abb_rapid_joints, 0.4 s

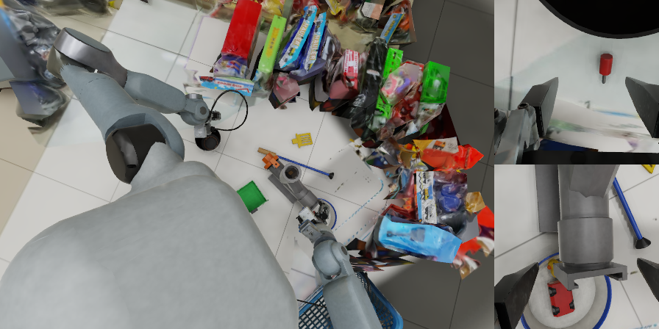R joints -11 32 -75 113 2 -28 -14, 324 -104 160, 29 39 -88, 90 20 38, 87. L joints 101 -21 -8 -105 55 17 39, 175 460 75, 20 21 -96, -86 50 -7, 60. Camera 109 29 1191, 8 14 -99, 86 -51 0
T_ROB_R: MoveAbsJ [-11.3,32.2,-74.6,112.7,2.4,-28.2,-14.5], vmax, fine, tool0;
T_ROB_R: g_MoveTo 86.8;
T_ROB_L: MoveAbsJ [101.3,-20.8,-8.0,-105.1,55.2,16.9,39.4], vmax, fine, tool0;
T_ROB_L: g_MoveTo 60.1;

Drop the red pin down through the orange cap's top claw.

T_ROB_R: g_MoveTo 87.5;
T_ROB_L: MoveAbsJ [98.5,-23.5,-5.2,-103.6,59.3,18.1,43.3], vmax, fine, tool0;
T_ROB_L: g_MoveTo 61.3;
